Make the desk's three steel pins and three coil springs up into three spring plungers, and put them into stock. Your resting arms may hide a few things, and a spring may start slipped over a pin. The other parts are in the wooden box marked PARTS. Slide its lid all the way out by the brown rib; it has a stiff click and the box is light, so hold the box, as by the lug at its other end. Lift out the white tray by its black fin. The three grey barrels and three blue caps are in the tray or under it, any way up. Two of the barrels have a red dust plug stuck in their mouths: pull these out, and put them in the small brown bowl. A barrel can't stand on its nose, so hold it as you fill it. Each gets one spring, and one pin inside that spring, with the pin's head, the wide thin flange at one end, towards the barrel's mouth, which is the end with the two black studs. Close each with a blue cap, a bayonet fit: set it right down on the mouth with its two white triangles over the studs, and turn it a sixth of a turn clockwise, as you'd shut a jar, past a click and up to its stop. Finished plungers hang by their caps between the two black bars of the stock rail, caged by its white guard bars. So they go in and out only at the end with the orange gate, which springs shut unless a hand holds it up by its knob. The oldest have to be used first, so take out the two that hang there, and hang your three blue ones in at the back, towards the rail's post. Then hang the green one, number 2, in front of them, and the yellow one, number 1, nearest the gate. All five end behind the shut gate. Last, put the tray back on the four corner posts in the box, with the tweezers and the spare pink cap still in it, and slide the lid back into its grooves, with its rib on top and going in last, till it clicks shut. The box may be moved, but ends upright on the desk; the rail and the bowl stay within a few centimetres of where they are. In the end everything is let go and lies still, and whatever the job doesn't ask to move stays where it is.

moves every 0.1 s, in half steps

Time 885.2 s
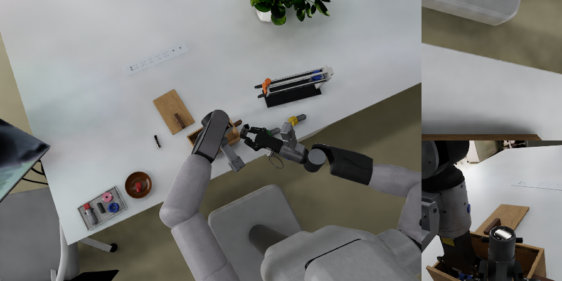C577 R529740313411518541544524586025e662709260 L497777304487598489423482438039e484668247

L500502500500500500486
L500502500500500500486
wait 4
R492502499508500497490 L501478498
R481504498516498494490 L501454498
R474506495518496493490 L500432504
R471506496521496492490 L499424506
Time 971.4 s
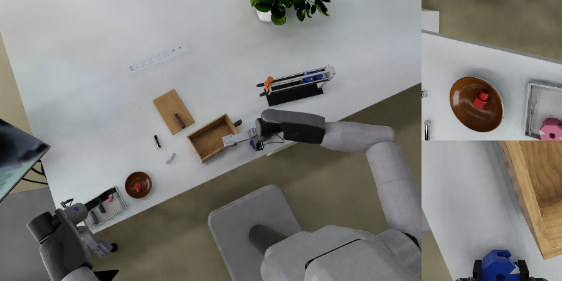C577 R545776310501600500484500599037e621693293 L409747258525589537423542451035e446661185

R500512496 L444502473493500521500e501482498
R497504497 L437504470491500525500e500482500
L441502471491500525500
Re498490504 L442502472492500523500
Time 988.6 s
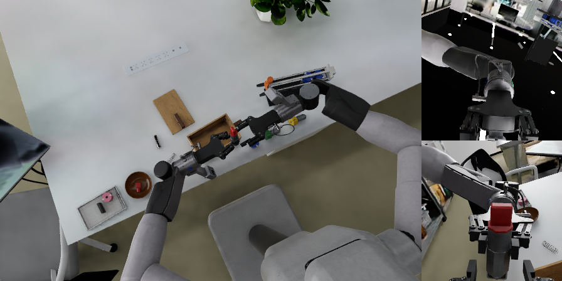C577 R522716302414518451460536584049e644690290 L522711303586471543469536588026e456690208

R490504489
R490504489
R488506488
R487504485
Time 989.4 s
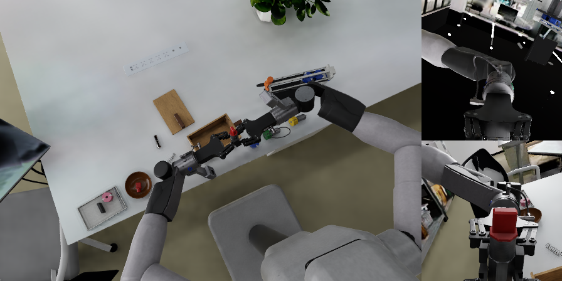C577 R519717299415518451459537584025e642691290 L521712304585471543468537588026e456690208

R499502497500500500488
R499502497500500500488
R499502497500500500488
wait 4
L500500500501500498533
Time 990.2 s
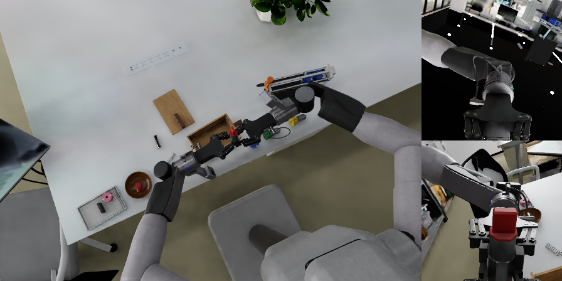C577 R519718299415518451460537584025e642691290 L521712303585471543469536588029e456691208

L500500500501500498533
L500500500500500500525
L497502501500500500507
hold
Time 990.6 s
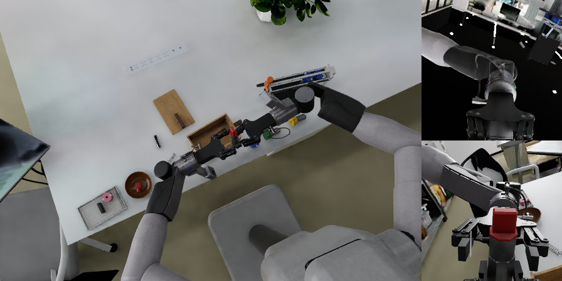C577 R519718299415518451460537584025e642691290 L522711303586470542469536588058e456691208

hold
hold
L497486507
L495472511
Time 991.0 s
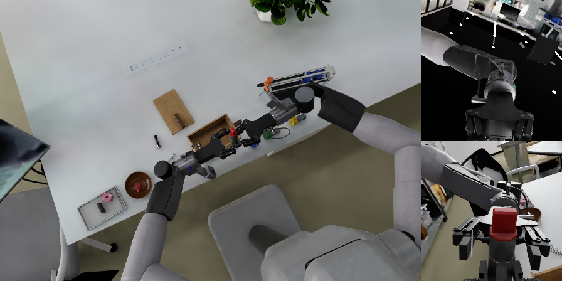C577 R519718299415518451460537584025e642691290 L522710304586470542470537588058e456690208

L490452517
L486442522
L491460516502498501460
L496486505502498501460
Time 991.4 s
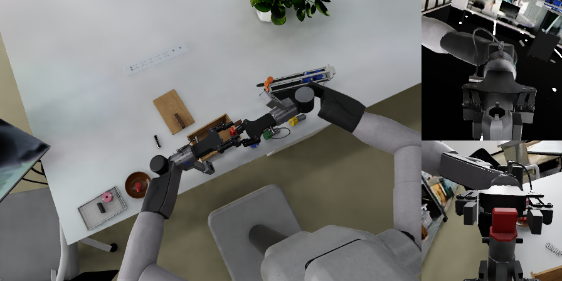C577 R519718299415518451460537584025e642691290 L520702307585470542469536588036e455687208

L500500500499500502460
L499500502499500502474
L499500502499500502481
L499500502500500500481
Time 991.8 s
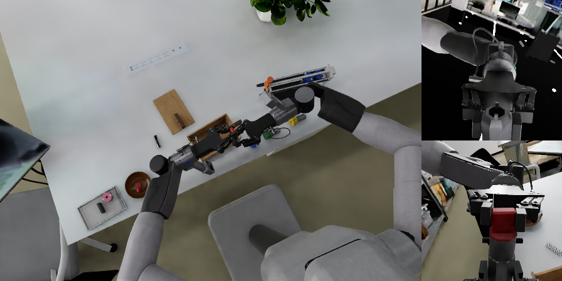C577 R519718299415518451459537584025e642691290 L520702307585470542469536588020e455687208

L497500501500500500481
L500502500
L500502500
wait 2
L497492503
L496484505
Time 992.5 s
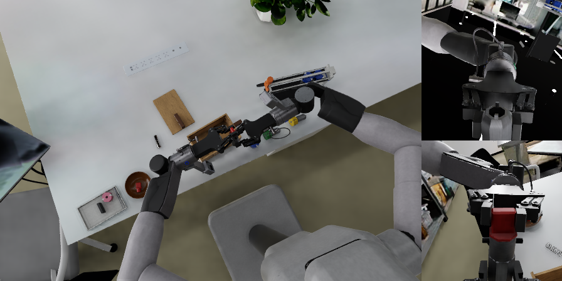C577 R519718299415518451460537584025e642691290 L520702307586470542469537588020e455686208

L483470508
L472456509
L449476497494500508490
L435506484485500515490
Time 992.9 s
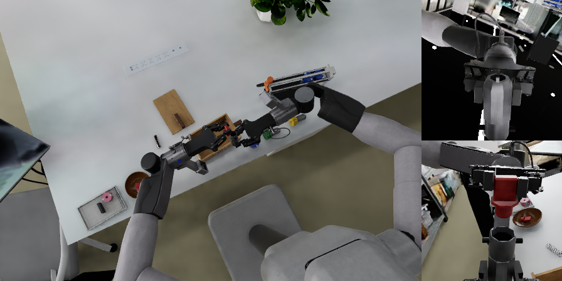C577 R519718299415518451459537584025e642691290 L513697307587475543469539587020e453683206

L443514485486500516490
L451524482483500519490
L451536478475502522490
L463524486485500515490
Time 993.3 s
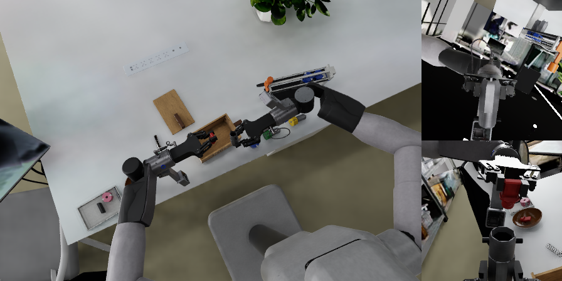C577 R519718299415518451459537584025e642691290 L503703303589492544464547581020e450677201

L463522486485498515490e492490479
L453536477475500522490e491484476
L460520487485498515490
L462520487486498516490
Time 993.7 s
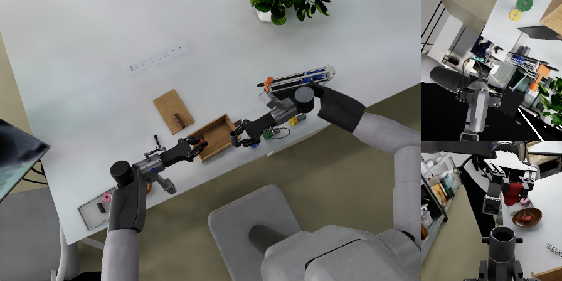C577 R519718299415518451459537584025e642691290 L496708299589507544459552575020e448675198

L454536480477498522490
L460522487485496515490
R497506501502506496490 L462522487485496515490
R494514504503514493490 L453538479475496522490
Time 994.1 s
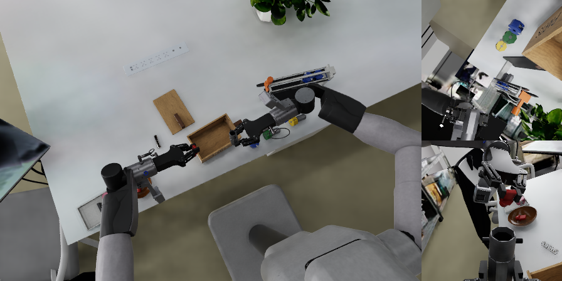C577 R518718300414519453462537585025e643691290 L490715295587524543452557567020e447671196

R497508497502508495490 L460522487485496515490
R495512496505514494490 L462522487486496516490
R488520501509526491490 L453538479477496522490
R494514493503516493490 L462522487485496515490
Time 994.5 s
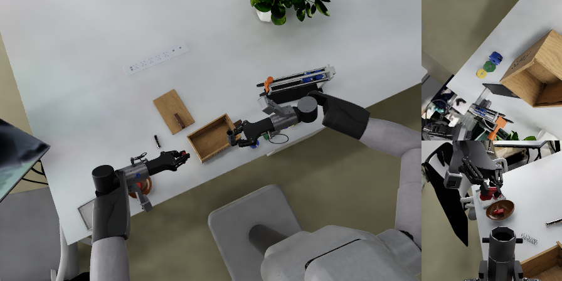C577 R517722301409527467477534591025e648691288 L481723291582542539442559556020e447668194

R494514493502516495490 L462520487485494515490
R488520501507526494490 L451536478477492522490
R493514490503516497490 L462522487486494518490
R493512490503516499490 L462522487486494516490
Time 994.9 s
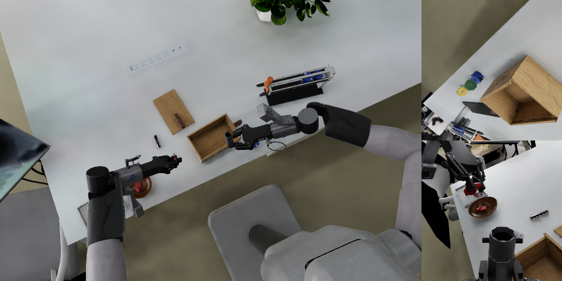C577 R515726301407532480491532594025e651692285 L473728288575556537434558547020e446666194

R488518503505528498490 L451536478479492523490
R493514492503518499490 L463524486486494518490
R491514490502516501490 L464522486486494516490
R488520501505528502490 L451536478479492523490
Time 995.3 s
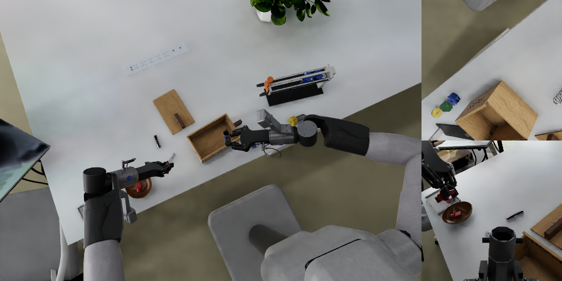C577 R514730303406533499509528596025e653694283 L465734284565569532424554536020e446664193

R491516490503518503490 L464524486486494516490
R489518484502516505490 L466522489488492517490
R487522499506526507490 L451536478480490524490
R489520486500516504490 L466522483486494516490
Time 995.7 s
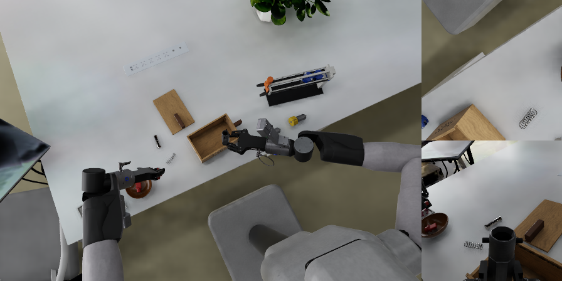C577 R512734304406530519526524593025e652700280 L455742279551582525414546524020e446662194

R489520486501516507490 L466522487488492517490
R487518499506526511490 L450536480482490525490
R489522486499514506490 L468524483486494518490
R488522488500514509490e482542472 L467524485487492518490
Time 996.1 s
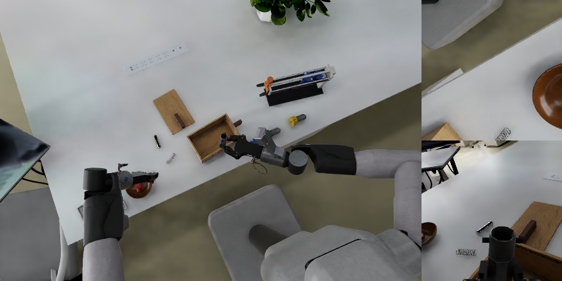C577 R510737304408523533538523590025e649706277 L448747276538591518408535514020e446661195

R488520503506524516490e474554464 L450534480484488526490
R490522489500516511490 L468524483488494517490e501486512
R494514489 L471528482488494517490e502486514
R497500497 L446534478483488528490
